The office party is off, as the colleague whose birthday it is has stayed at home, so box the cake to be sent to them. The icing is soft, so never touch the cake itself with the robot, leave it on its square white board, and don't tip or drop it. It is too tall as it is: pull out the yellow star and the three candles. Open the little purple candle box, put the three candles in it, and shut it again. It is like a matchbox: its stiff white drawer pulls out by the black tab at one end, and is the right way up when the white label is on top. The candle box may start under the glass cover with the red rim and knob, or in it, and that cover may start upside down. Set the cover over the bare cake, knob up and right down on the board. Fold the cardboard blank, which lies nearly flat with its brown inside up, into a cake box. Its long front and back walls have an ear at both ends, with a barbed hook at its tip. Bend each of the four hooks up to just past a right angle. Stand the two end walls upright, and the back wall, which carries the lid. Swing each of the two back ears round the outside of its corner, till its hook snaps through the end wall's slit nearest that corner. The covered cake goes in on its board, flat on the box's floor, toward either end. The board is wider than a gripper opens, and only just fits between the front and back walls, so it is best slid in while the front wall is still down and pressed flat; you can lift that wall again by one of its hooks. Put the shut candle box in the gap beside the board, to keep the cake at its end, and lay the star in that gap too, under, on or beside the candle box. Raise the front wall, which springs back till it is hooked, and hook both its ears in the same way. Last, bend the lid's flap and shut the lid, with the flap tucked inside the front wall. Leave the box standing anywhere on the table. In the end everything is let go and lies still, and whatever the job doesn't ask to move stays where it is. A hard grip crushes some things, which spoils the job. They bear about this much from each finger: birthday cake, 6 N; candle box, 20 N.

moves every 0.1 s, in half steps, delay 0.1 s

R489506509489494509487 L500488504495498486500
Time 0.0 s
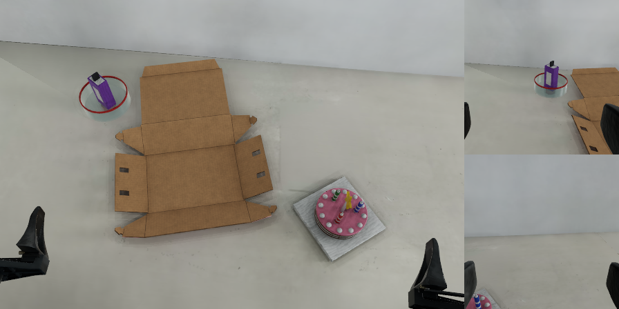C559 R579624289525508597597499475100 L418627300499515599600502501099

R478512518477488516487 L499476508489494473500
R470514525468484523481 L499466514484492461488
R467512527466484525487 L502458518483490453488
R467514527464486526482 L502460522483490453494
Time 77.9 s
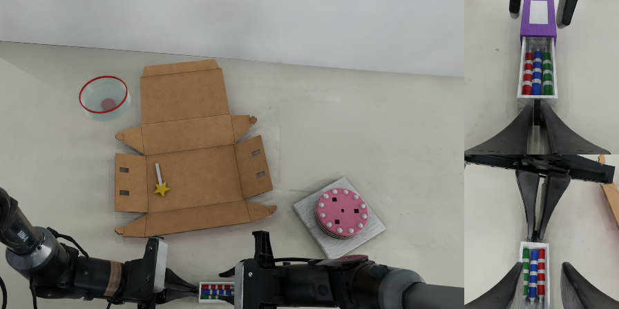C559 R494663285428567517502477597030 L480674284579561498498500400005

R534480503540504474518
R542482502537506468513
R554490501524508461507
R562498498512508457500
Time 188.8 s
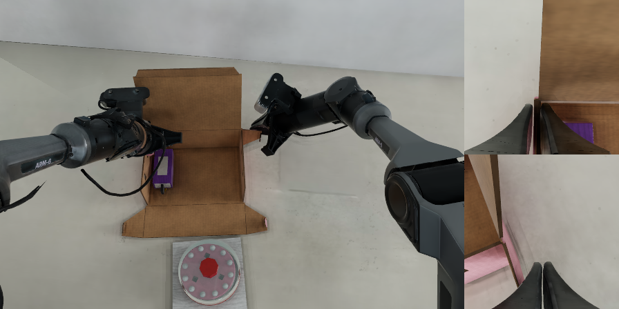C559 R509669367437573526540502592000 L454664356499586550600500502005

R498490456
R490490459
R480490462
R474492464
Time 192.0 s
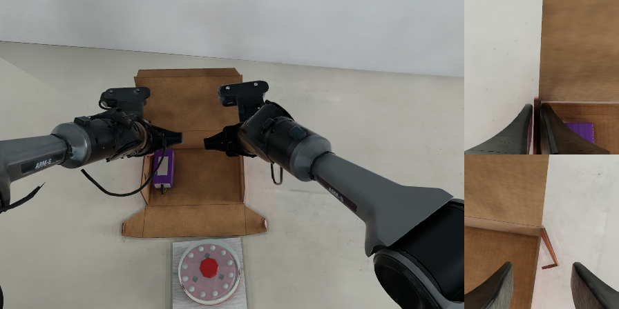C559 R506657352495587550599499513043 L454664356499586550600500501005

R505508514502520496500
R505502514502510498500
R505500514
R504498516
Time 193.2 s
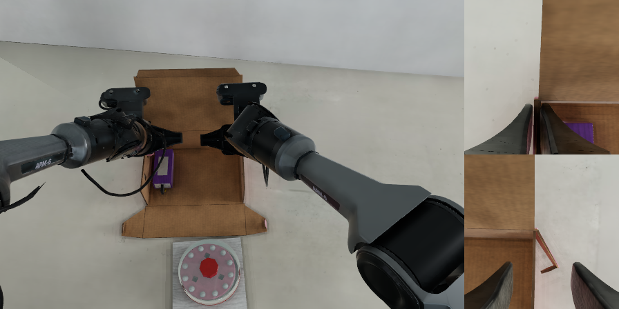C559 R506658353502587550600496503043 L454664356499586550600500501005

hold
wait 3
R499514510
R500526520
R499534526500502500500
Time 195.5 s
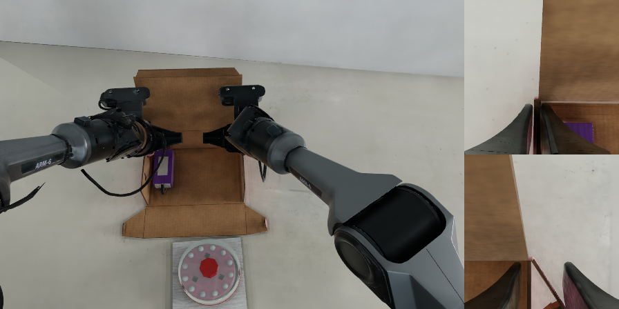C559 R506668360503587550600496501028 L454664356499586550600500502005

R490500497500498500475
R496500496500500500488
R504500500
R504500500
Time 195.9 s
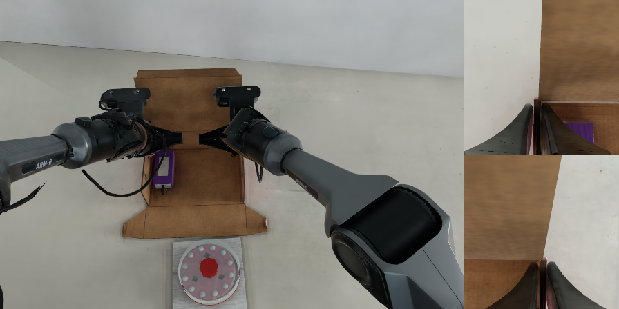C559 R504668359502586550600497502005 L455665356499587550600500502005

R504500500498502500496
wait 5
R502500500500500500515
R502500500500500500515
R502500500500500500512
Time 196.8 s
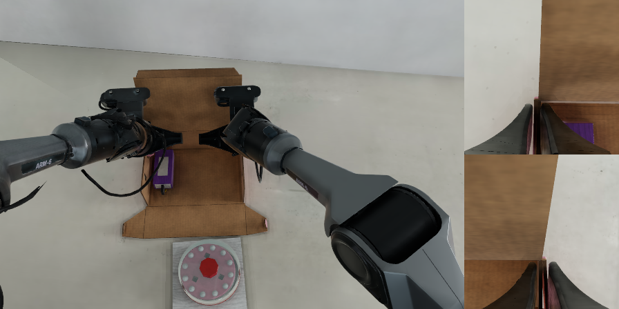C559 R505668359502587550600496502012 L454665356499587550600500502005

R496500498
R492498497
R494498499
R494500499
R494474482
R495448466
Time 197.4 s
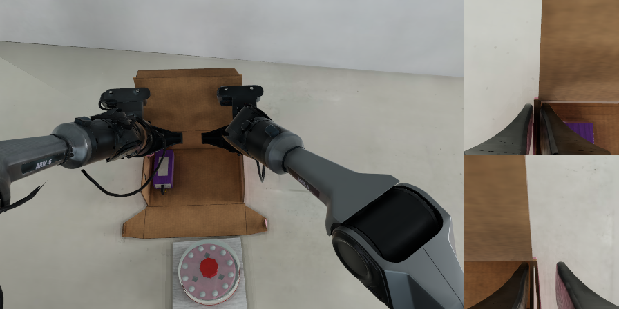C559 R505668359503587550600496501019 L454665356499587550600500502005

R492426438496498500513
R488414417490498499513
R485434405486498497507
R486458401484498498500
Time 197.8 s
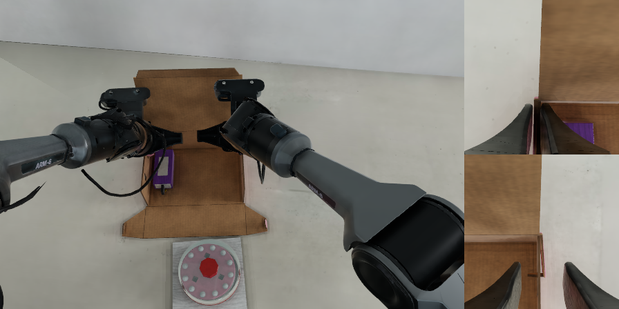C559 R504656352502587549600497501031 L454665356499587550600500501005

R490478402486498497500
R490488402486498497514
R490490402486498497514
R489490405486498497507
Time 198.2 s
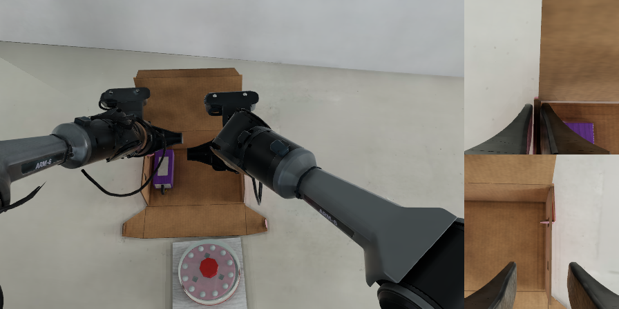C559 R501650337502590543600497503041 L454665356499587550600500501005

R490494402488500497513
R490496402488500497513
R490500402488500497507
R491502404486500497500
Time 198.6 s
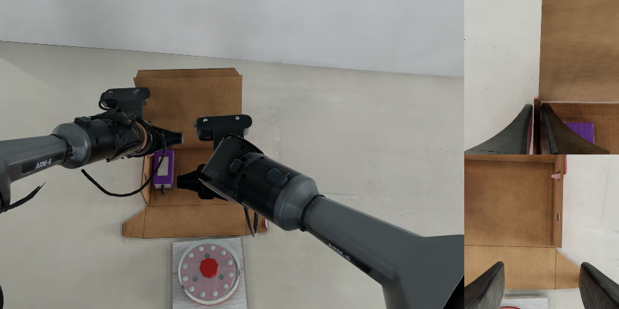C559 R499648322502593538600496505056 L454665356499587550600500501005

R490506402486500497500
R493508404488500497500
R492512402488500497513
R495514404488500497513
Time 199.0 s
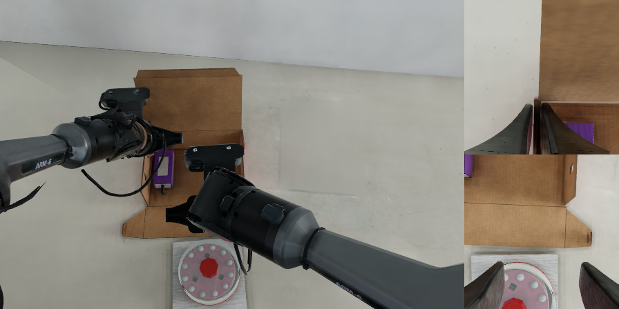C559 R496648308501595533600497506059 L454665356499587550600500501005

R495516404488500497507
R495522406488500497500
R495528406488500497500
R495532408488500497500
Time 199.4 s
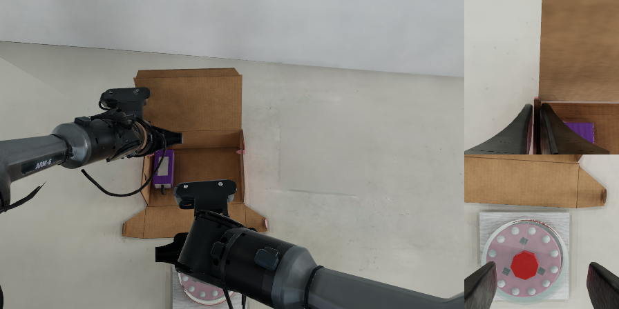C559 R493651293501596528600497507068 L454665356499587550600500501005

R496540414488500497500
R496546418488500497500
R494552422488500499500
R494566436488500499500
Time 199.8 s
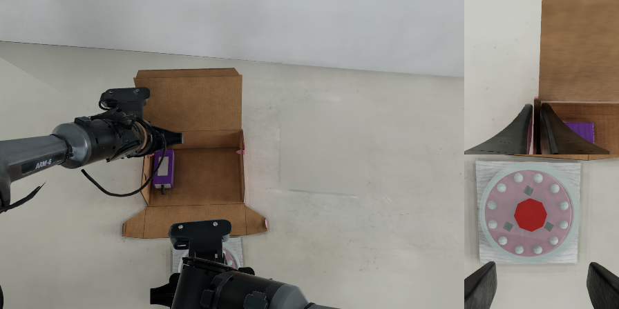C559 R492656280502598522600496507068 L454665356499587550600500501005

R497576452488498499500
R500578464488498497500
R501566472490498497500
R502556480494500497500
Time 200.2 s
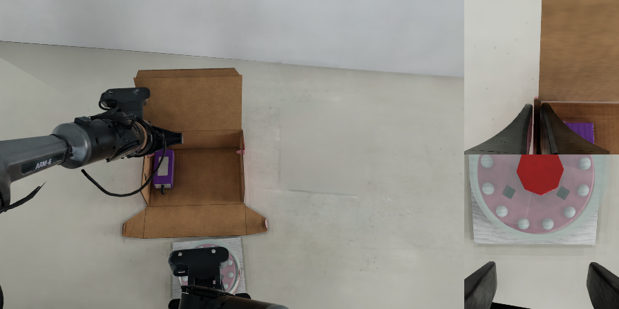C559 R491666273502599516600497508068 L454665356499587550600500501005

R505548487
R507542491
R507532493
R507528493
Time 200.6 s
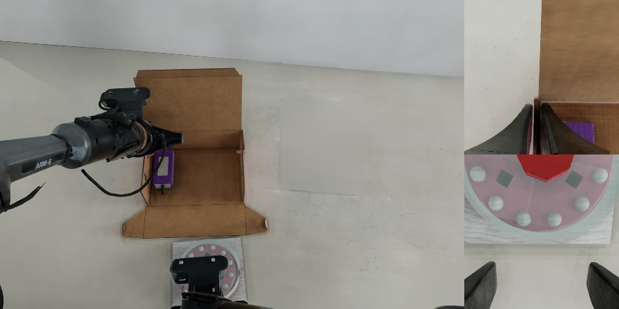C559 R491671271501599514600498508068 L454665356499587550600500501005

R510528495
R510530495
R510530495
R510530495
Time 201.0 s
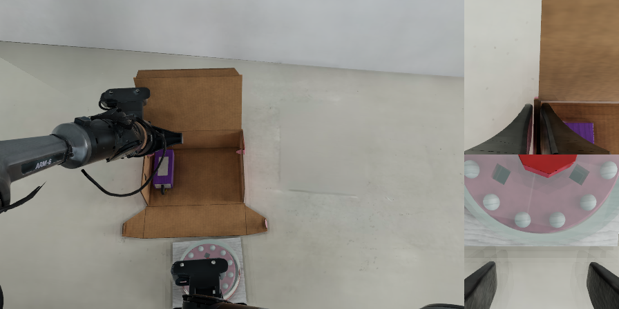C559 R491675271501599514600498507068 L454665356499587550600500501005

R510526495
R510520497
R510514497
R510512495
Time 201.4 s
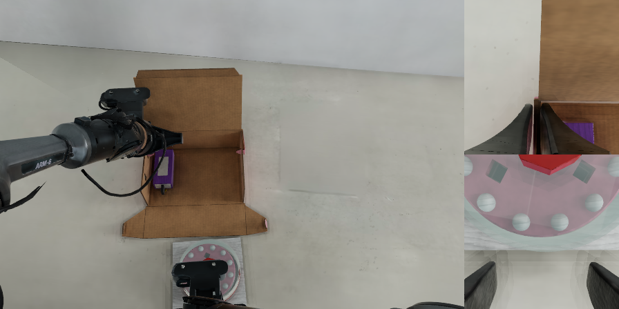C559 R490677271501599514600498507068 L454665356499587550600500501005

R512512495
R512512497
R510510497
R506506497
hold
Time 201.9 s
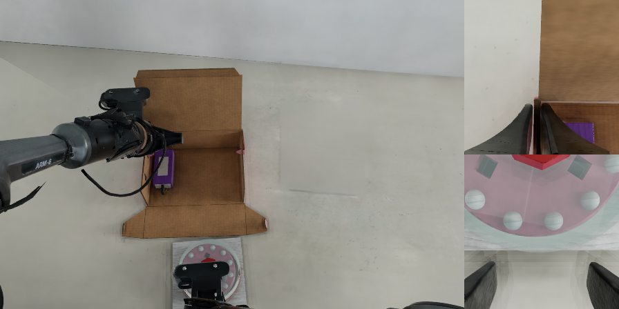C559 R492678271503599514600496508068 L454665356499587550600500501005

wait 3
R499502508
R500502516
R499502528
R494500539500502502500
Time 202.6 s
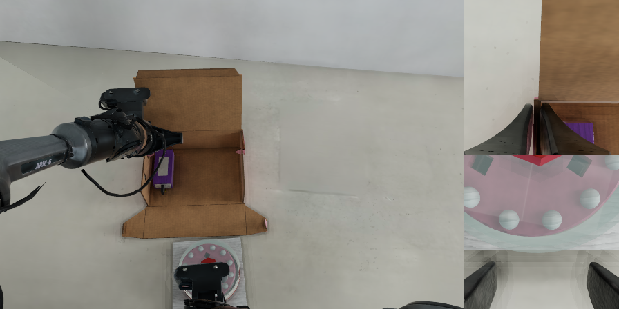C559 R492679271504599514600495508068 L454665356499587550600500501005

R491496547500504502500
R485494552500506504500
R487492555500506502500
R490492557500506502500
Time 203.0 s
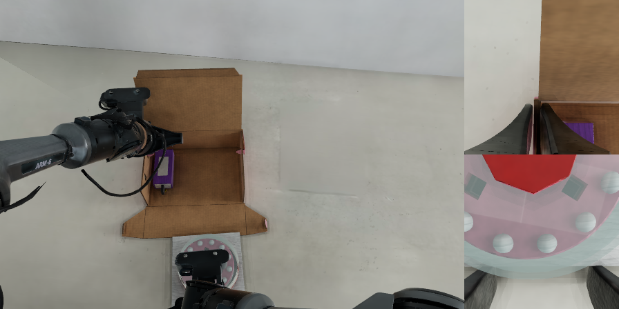C559 R492679276504599514600495507068 L454665356499587550600500501005

R492492561
R494492561
R494490559500504502500
R496492559
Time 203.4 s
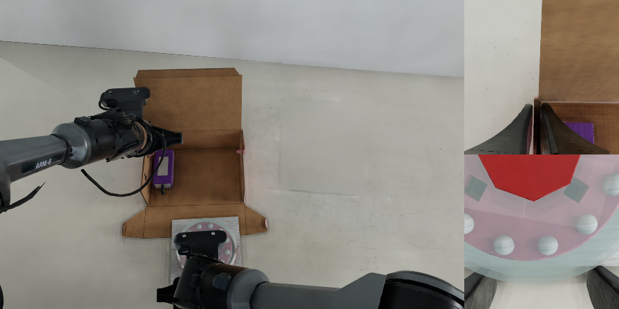C559 R490679284503599514600496505068 L454665356499587550600500501005

R496490559
R496490559
R496490563500504502500
R496492565500506502500
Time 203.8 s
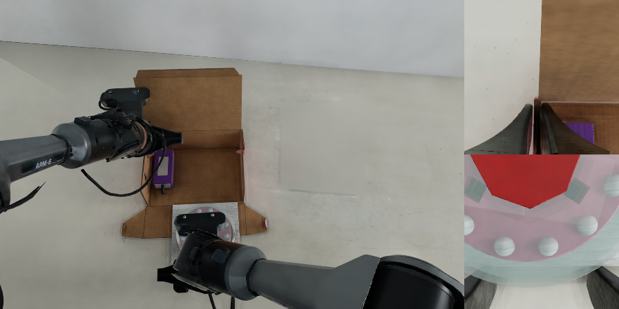C559 R490679292504599513600496505068 L454665356499587550600500501005

R495490569500508502500
R495490573502508502500
R497490573500508502500
R501492570
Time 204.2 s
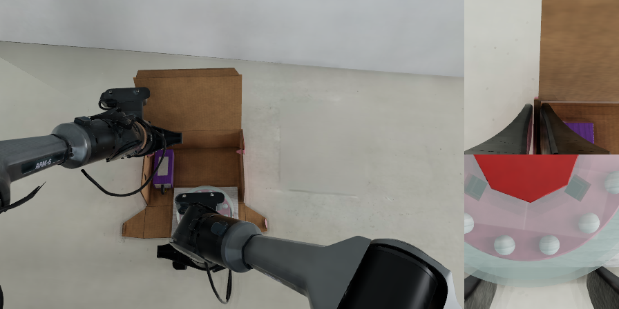C559 R489679301504599513600496502068 L454665356499587550600500501005

R503490570
R503490572500500502500
R505490572500496502500
R506490578502496504500
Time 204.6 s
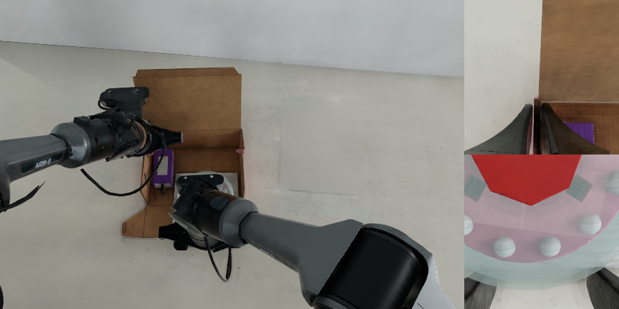C559 R489679308506599510600494503068 L454664356499586550600500502005

R505490574507500505500 L504502498
R504490582511504507500 L506502495
R504490586513508507500 L509504493
R503490590513510509500 L509504493
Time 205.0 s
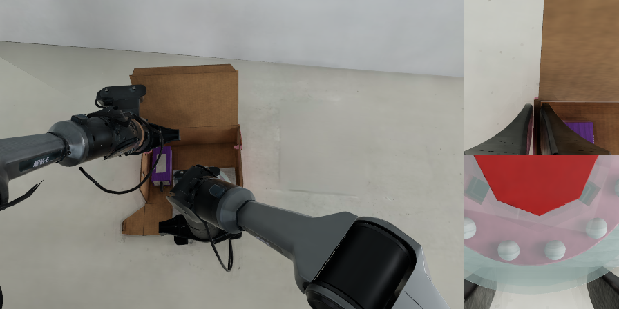C559 R489679310507600506599492509068 L453664357499586551600500504005

R505490588513510511500 L511506491
R505490588515510511500 L513508487
R505492590517512510500 L515508485498506502496
R505492594519512512500 L515508485498506502496
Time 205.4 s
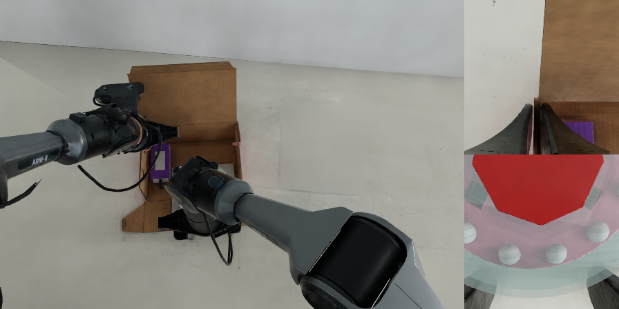C559 R489679312508600504599491510068 L452663358498586552600499505005

R504490598519512512500 L515510485496506500496
R504492600519512512500 L516512482496506500496
R504492600521514512500 L516512482496508502496
R505492596521514514500 L518512480496508502496
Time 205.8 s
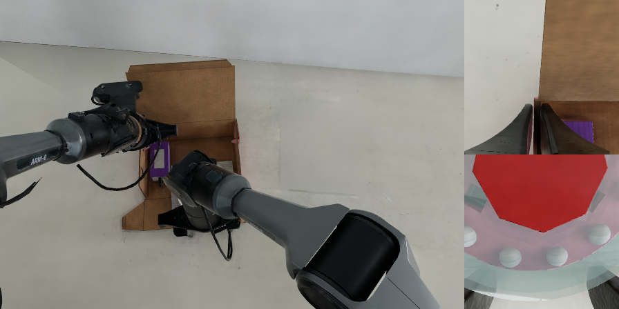C559 R489679313509600502599491511068 L452663359498585552600499506005

R505492594523514514500 L520512480496508502496
R505492594524514516500 L520514480494508503496
R503492594524514516500 L520514478494508503496
R505492594523514514500 L520514478494510503496
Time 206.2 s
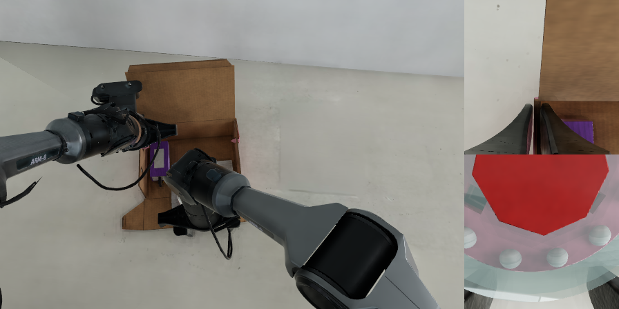C559 R489679314509600501599491512068 L451663359498585553600499506005

R505492594523514514500 L520512480494510503496
R505492594523514514500 L520514480494510503496
R505492594525514514500 L520514478494510503496
R505492592525514514500 L520514478496510502496
R505492592523516514500 L520514478494510503496
